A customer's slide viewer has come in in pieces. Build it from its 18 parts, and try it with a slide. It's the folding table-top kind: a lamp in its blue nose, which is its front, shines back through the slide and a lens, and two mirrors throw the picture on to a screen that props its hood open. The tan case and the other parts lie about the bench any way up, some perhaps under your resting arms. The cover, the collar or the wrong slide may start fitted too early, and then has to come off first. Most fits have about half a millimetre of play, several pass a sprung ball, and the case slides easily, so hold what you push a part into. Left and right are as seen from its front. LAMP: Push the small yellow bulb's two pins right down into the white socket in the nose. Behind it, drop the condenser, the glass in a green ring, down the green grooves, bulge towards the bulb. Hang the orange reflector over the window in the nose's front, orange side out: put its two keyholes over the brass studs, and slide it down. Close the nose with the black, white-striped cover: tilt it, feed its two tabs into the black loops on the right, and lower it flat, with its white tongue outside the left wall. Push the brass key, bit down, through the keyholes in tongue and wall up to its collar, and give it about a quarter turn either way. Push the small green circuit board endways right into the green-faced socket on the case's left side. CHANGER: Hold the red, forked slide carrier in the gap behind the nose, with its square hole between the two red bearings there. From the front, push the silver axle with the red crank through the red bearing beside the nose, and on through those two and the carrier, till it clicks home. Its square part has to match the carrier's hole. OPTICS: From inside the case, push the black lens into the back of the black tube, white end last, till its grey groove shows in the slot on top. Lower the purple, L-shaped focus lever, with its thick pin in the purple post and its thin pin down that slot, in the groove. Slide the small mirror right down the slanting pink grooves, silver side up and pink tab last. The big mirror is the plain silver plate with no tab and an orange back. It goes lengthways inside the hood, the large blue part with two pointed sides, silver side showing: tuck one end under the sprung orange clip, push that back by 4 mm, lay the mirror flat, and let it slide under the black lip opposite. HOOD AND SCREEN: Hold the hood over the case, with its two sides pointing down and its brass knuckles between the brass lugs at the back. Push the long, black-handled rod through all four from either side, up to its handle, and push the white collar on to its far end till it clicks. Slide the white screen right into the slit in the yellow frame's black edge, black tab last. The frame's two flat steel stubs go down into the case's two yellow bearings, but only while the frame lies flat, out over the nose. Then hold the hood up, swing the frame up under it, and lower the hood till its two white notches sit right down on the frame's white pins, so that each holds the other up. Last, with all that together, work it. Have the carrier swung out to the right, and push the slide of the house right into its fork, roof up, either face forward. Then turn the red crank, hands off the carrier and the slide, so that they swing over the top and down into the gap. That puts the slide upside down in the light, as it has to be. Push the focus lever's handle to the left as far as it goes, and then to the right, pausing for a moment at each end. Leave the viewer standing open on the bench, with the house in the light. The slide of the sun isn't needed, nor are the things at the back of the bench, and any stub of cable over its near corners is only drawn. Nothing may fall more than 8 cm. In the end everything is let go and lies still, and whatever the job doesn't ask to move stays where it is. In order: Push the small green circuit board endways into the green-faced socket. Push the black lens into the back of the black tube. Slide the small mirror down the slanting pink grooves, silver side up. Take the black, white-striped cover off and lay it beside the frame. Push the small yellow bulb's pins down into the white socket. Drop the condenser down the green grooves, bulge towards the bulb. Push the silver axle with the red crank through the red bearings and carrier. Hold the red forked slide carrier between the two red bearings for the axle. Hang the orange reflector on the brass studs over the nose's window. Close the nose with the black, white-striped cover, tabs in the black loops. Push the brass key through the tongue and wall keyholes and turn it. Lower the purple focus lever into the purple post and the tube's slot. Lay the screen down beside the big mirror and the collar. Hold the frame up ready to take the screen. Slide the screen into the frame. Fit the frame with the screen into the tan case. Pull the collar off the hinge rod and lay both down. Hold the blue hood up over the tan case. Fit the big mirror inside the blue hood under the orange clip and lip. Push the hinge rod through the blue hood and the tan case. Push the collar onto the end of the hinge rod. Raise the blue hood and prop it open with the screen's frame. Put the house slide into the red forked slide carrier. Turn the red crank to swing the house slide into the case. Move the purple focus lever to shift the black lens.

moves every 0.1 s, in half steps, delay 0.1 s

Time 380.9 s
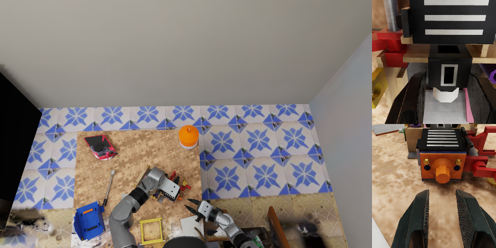C564 R506778295414524545547500588022e563740243 L477779311500600499454499411032e453717274

L499506496
L499506496
L499506496
L501506496
L501506496
L501506496
L499506496
L499506496
L495500491500514500490
L492494487500526500490
L488496484500534500490
L490496486500532500490
L494496489500530500490
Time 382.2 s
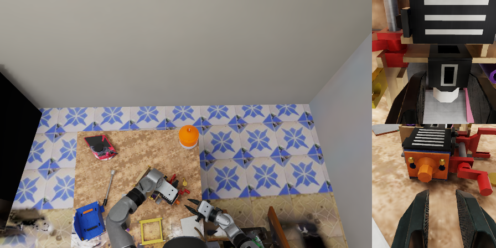C564 R506778295414524545547500588022e563740243 L476779309500600499444499417032e451716273

L495496491500524500490
L495498493502522500490
L497502493502522500490
L497502495502518500490
L497502493500514502490
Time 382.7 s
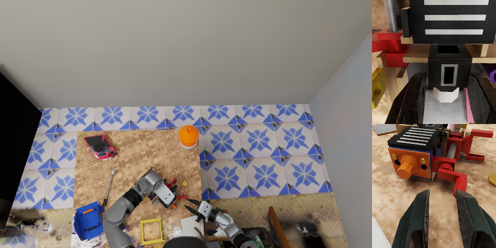C564 R505778295414524544546501589022e563740243 L475779308500600499432500426032e449715272

R503500505 L497502493498510502490
R503502505 L499502494498508502490
R503502505 L499502494498508502490
R503500505 L499504494498506502490
R503502505 L499502494498506502490
